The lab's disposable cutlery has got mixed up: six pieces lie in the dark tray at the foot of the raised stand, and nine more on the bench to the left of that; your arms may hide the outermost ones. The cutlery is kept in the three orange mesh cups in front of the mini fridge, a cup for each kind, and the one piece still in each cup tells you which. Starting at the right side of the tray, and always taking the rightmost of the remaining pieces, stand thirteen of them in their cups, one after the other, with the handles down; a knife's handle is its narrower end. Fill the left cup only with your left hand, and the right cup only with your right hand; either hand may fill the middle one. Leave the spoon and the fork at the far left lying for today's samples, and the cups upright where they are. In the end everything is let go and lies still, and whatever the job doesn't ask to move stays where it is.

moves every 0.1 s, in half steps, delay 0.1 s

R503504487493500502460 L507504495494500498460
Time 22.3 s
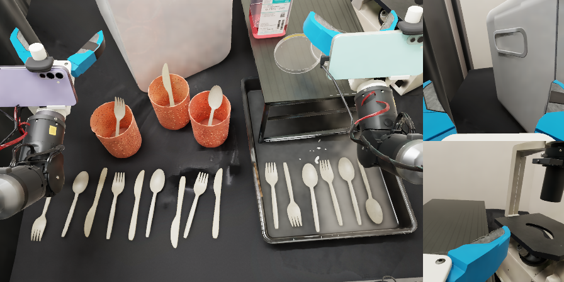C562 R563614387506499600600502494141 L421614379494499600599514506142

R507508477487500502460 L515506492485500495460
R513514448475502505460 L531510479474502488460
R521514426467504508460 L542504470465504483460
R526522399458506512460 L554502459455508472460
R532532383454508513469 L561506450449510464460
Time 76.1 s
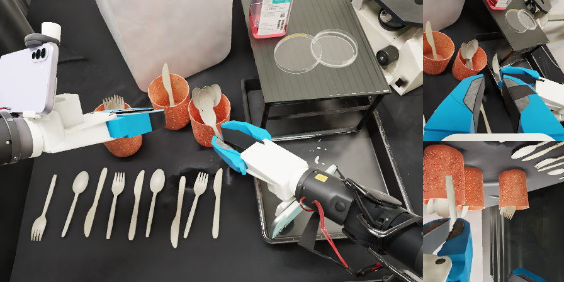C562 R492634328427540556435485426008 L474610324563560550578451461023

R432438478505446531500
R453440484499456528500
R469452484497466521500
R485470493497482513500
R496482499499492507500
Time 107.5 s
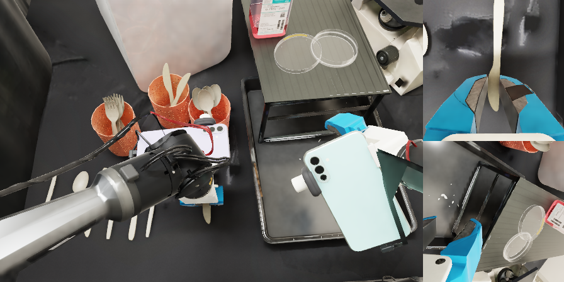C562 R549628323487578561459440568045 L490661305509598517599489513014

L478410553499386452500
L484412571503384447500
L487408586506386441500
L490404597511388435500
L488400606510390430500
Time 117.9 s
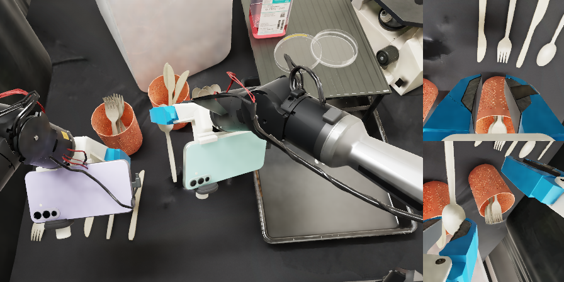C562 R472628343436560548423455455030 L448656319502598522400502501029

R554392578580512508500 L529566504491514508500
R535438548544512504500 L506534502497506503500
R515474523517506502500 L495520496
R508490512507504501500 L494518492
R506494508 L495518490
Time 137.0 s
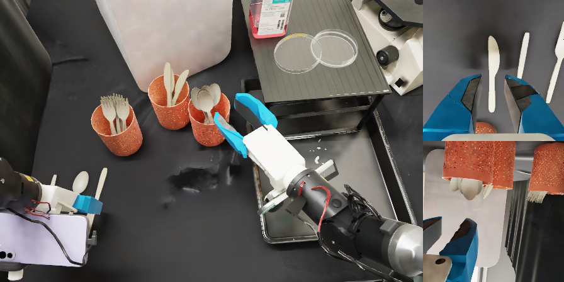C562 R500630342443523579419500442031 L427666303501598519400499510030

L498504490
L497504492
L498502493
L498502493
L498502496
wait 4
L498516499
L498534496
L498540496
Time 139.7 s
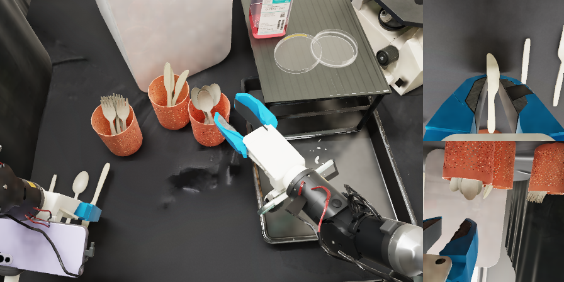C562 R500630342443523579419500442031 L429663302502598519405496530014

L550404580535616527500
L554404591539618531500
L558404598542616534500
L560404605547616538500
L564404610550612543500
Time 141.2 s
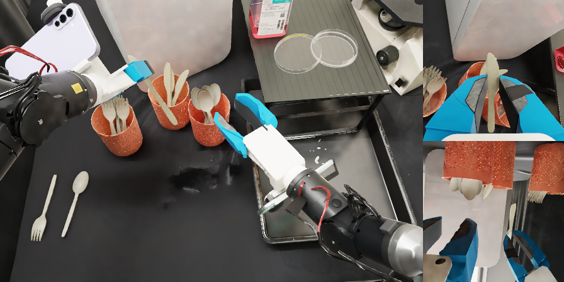C562 R500630342443523579419500442031 L465617357523564574591460506014

L565448590563564570500
L549486560545540546500
L529520530524522524500
L515518510510508506500
L510502506507504501500
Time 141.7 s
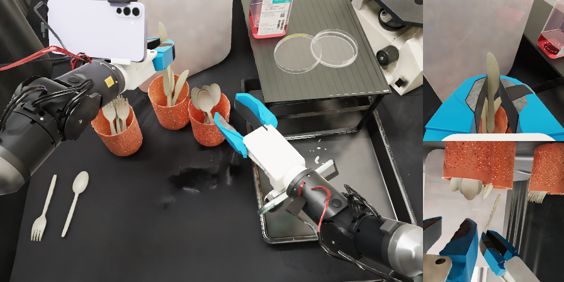C562 R500630342443523579419500442031 L472619368527553580596492473014

L509482505508502499500
L510474506510502498500
L510476506508502497500
L510478503505502497500
L509480502504502498500
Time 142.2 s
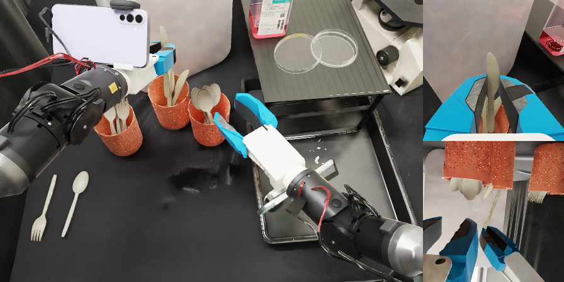C562 R500630342443523579419500442031 L472618369527552581596493473014

L507484501
L504486501
L503486503
L502490501
L500492500
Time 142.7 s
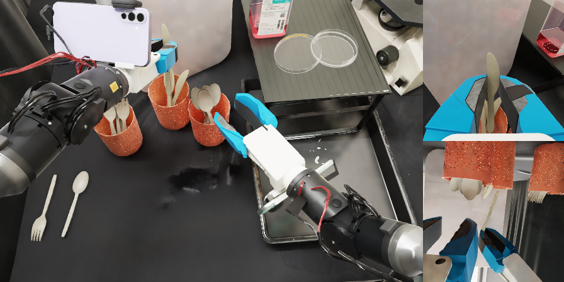C562 R500630342443523579419500442031 L473617369528551582596493472014

hold
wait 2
L497520497503502500500
L497540495504504498500
L495578490507506501500
L489606488509504502500
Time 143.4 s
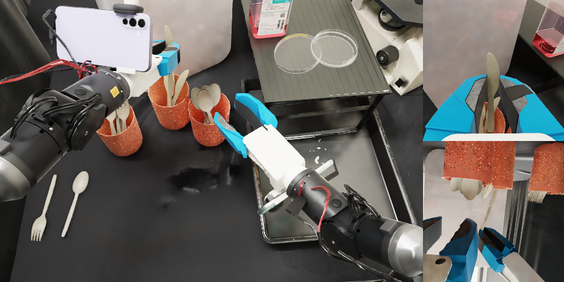C562 R500630342443523579419500442031 L475623367531548582595493468014

L488606490507502504500
L487600494508500507500
L487580497506498508500
L486564498506498508500
L494542498503498505514
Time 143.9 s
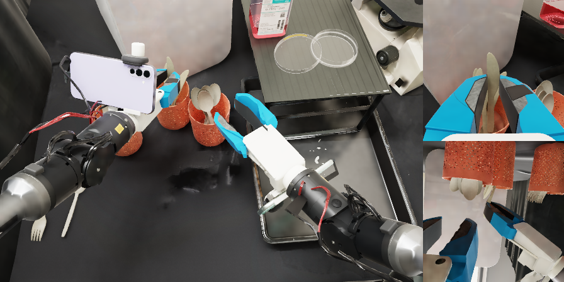C562 R500630342443523579419500442031 L472638366530544584595497467014

L497526497502500504514
L497518495499500502508
L495518493
L490508478
L484496463
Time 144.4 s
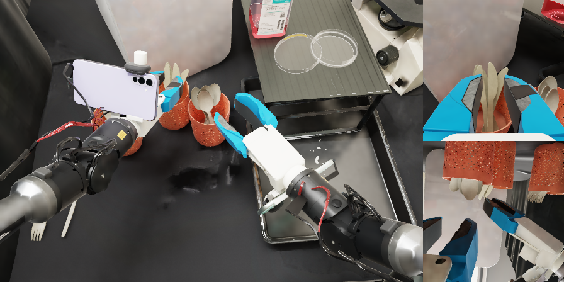C562 R500630342443523579419500442031 L472639365530543585595498468027

L472470428
L463452405
L464454401496502499500
L469462407493502496500
L476484432491502498517
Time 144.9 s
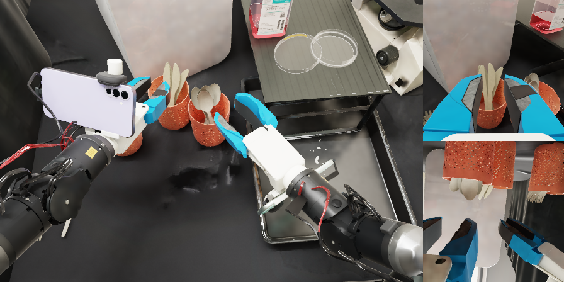C562 R500630342443523579419500442031 L468624350533541585594496466027

L482502456492500501517
L488516477493500502508
L489520488493498502500
L490522494495498503500
L491522495495498503500
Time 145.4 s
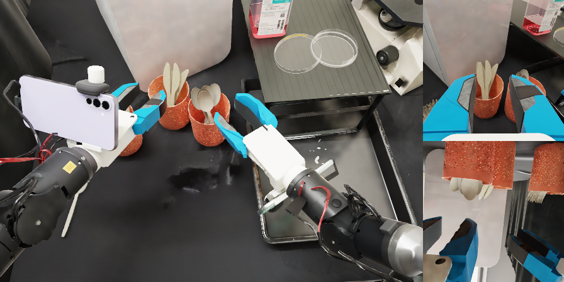C562 R500630342443523579419500442031 L466622345534542584594494465044

L493520496
L493520496
L493518496
L494512498
L498506499
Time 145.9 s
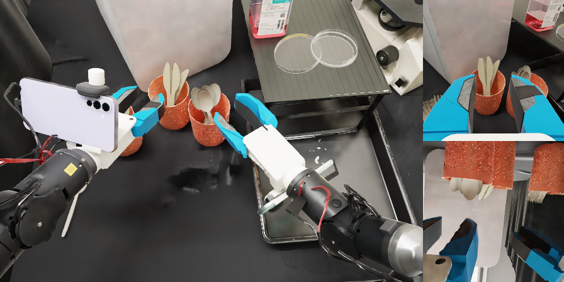C562 R500630342443523579419500442031 L465624344533544584594495466044

hold
hold
hold
hold
hold
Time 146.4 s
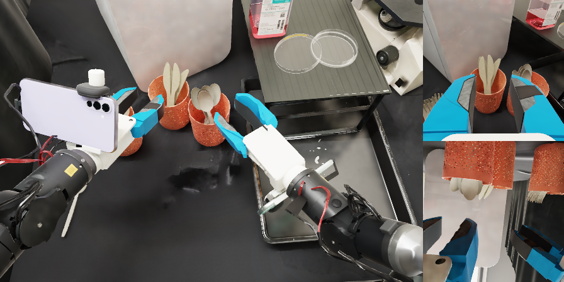C562 R500630342443523579419500442031 L465624344533544584594495466044

hold
hold
hold
hold
hold
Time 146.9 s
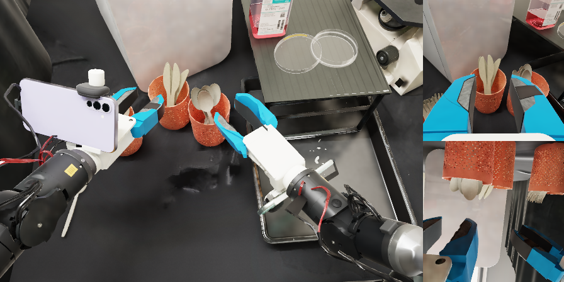C562 R500630342443523579419500442031 L465624344533544584594495466044

hold
hold
hold
hold
hold
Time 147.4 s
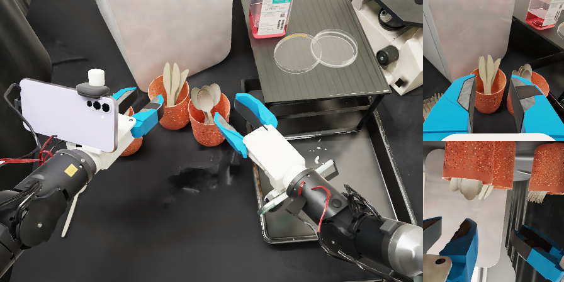C562 R500630342443523579419500442031 L465624344533544584594495466044

done
